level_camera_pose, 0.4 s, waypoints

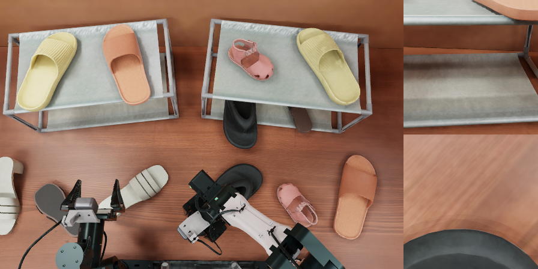R -13 947 -12, -39 86 -33, -66 -1 75, 88. L -267 755 87, 0 8 100, 100 -1 1, 93. Camera 969, 0 96 28, 100 0 0
R497737247461586467434499575088 L433689272500508600600499501093

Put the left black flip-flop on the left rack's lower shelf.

R496731246463587467434500575065 L433689272500509600600499500093
